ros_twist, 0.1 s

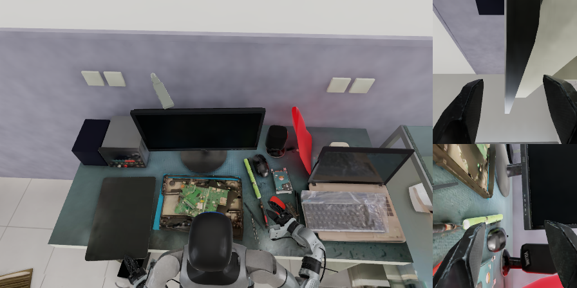R 232 -203 110, 70 68 -19, 27 0 96, 50. L 35 341 10, 77 64 -1, -1 0 -100, 48. Camera -140 -21 1087, 56 3 -83, 5 -100 -1

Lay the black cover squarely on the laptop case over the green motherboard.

right_twist: {linear: {x: 0.000, y: 0.000, z: 0.000}, angular: {x: 0.00, y: 0.00, z: 0.00}}
right_gripper: {position: 0.050}
left_twist: {linear: {x: 0.017, y: 0.010, z: 0.000}, angular: {x: 0.00, y: 0.00, z: 0.00}}
left_gripper: {position: 0.044}
